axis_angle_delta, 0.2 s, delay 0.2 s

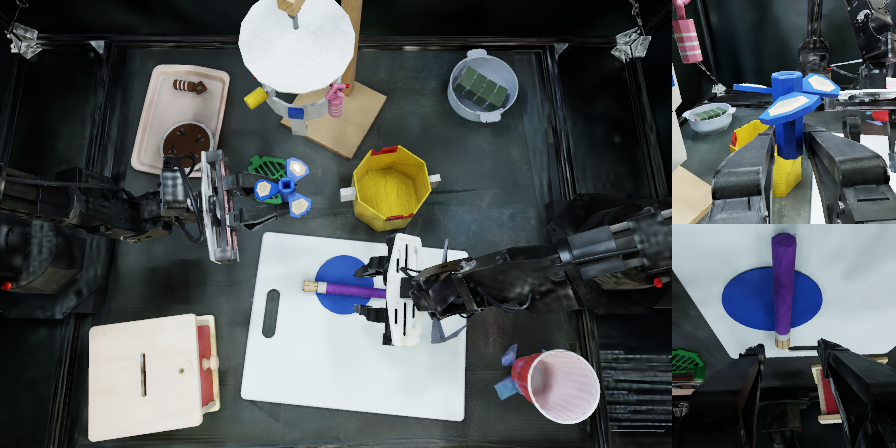R -64 -45 72, 4 49 -87, -100 9 1, 39. L 54 56 187, 13 -99 10, -99 -13 -1, 18. Camera -117 2 721, 24 -2 -97, -1 -100 1

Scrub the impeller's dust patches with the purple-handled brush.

right position: 0.7 0.5 -1.3; rotation: -0.25 -0.78 -0.57 0.9; gripper: 4.0
left position: 0.0 0.0 0.0; rotation: -0.21 0.07 -0.98 0.1; gripper: 0.0
